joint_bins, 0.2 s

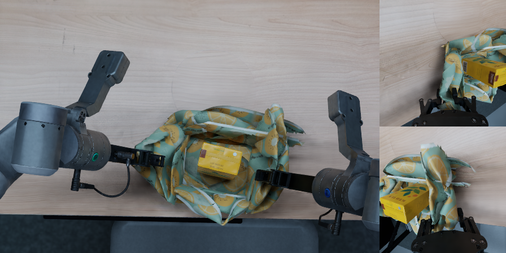R joints -11 42 -30 -124 114 35 -59, 239 -81 74, 15 43 -89, -13 -88 -45, 43. L joints -16 58 48 -115 -121 50 44, 266 134 82, 2 -44 -90, -13 -89 43, 21. Camera 162 56 1071, 16 0 -99, 2 -100 0

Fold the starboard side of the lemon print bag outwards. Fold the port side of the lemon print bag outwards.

128 128 128 128 128 128 129 116 128 128 128 127 129 128 128 33
